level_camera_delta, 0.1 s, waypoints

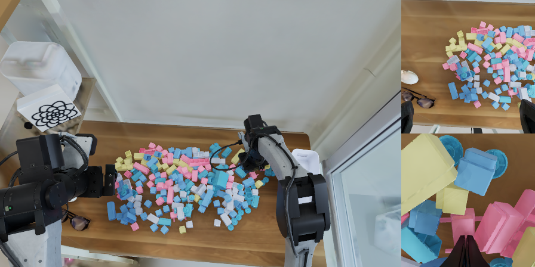R 172 897 341, 1 100 0, 96 -1 28, 3. L -267 593 211, 0 87 50, 100 1 -2, 98. Camera 924, -1 88 47, 100 2 0

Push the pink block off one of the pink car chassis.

R500498500500500501501 L500500500
